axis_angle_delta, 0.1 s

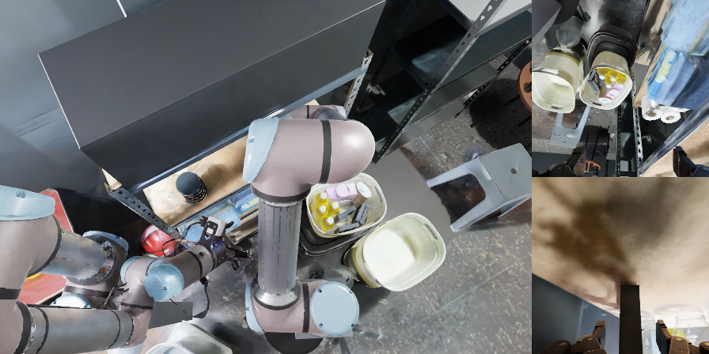R 595 6 50, -9 85 -52, -99 -10 0, 55. L 209 -87 92, 47 -56 -69, 77 64 0, 88. Camera 14 -145 1057, 36 -2 -93, -5 -100 0

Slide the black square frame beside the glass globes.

right position: 0.0 -1.7 0.4; rotation: 0.00 0.03 -1.00 1.5; gripper: 5.5
left position: 0.0 0.0 0.0; gripper: 8.7
